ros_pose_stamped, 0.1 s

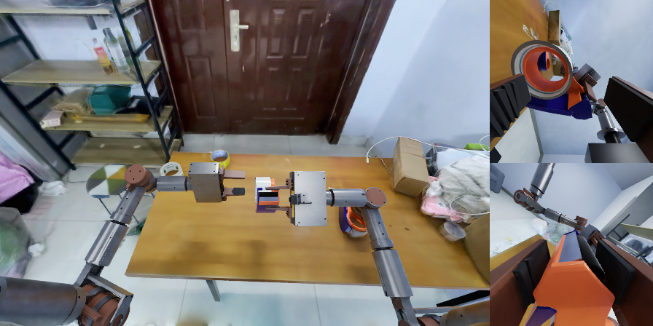R 481 -70 232, 0 100 0, 77 0 64, 44. L 554 13 202, 0 -100 0, 0 0 100, 72. Base. Head 0 46. Camera 149 0 714, 69 0 -72, 0 -100 0
right_pose: {position: {x: 0.4809, y: -0.0698, z: 0.2315}, orientation: {x: -0.300, y: -0.642, z: -0.639, w: 0.299}}
right_gripper: {position: 0.0436}
left_pose: {position: {x: 0.5540, y: 0.0129, z: 0.2016}, orientation: {x: 0.706, y: 0.001, z: 0.001, w: 0.708}}
left_gripper: {position: 0.0720}
base: {forward: 0.0000, left: 0.0000, turn_left: 0.000}
head: {pan: 0.000, tilt: 0.798}

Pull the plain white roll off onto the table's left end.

right_pose: {position: {x: 0.4809, y: -0.0698, z: 0.2317}, orientation: {x: -0.300, y: -0.642, z: -0.639, w: 0.299}}
right_gripper: {position: 0.0000}
left_pose: {position: {x: 0.5546, y: 0.0104, z: 0.2016}, orientation: {x: 0.706, y: 0.001, z: 0.001, w: 0.708}}
left_gripper: {position: 0.0320}
